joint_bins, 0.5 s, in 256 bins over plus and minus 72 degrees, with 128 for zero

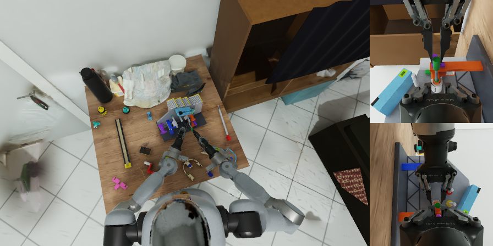R joints -75 42 -8 108 -58 -6 20, 458 -90 118, 82 57 1, 0 -1 100, 12. L joints 67 -72 14 -98 76 22 -4, 527 -58 118, 90 -43 1, 1 1 -100, 25. Camera 78 -21 1264, 36 -2 -93, -8 -100 -1

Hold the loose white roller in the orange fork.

130 129 128 127 128 128 127 0 128 128 128 128 128 128 128 0
